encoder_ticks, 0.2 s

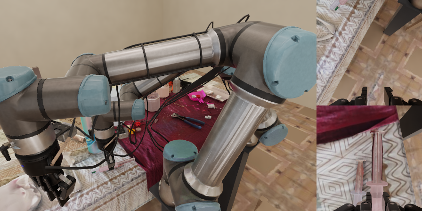R joints 148 -54 85 -121 -90 -15, 251 403 52, 0 0 -100, -96 29 0, 19. L joints 150 -109 117 -98 -90 -55, 60 620 256, 0 0 -100, -91 -42 0, 30. Camera -324 626 688, 66 -56 -50, -65 -76 0
3731,1433,3012,674,1023,1881,19,3756,807,3376,935,1025,1423,30

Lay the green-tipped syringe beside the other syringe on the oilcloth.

3747,1449,3001,669,1023,1880,0,3756,807,3376,935,1025,1423,30
